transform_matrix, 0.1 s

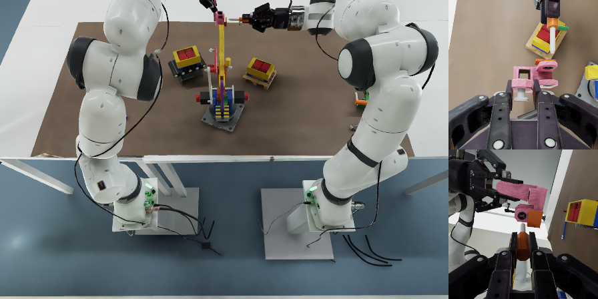R 593 -56 290, -2 100 3, 18 3 -98, 17. L 627 68 318, 3 -46 -89, -100 -7 0, 27. Camera -294 6 982, 42 2 -91, 1 -100 -2
right matrix: 0.983 0.180 -0.023 0.593 0.017 0.031 0.999 -0.056 0.181 -0.983 0.028 0.290; gripper: 0.017
left matrix: 0.061 -0.998 0.033 0.627 -0.887 -0.069 -0.457 0.068 0.458 -0.002 -0.889 0.318; gripper: 0.027

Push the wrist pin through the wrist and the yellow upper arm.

right matrix: 0.980 0.200 -0.016 0.573 0.009 0.035 0.999 -0.064 0.200 -0.979 0.033 0.295; gripper: 0.000
left matrix: 0.103 -0.994 0.045 0.614 -0.874 -0.112 -0.473 0.068 0.475 0.009 -0.880 0.320; gripper: 0.000
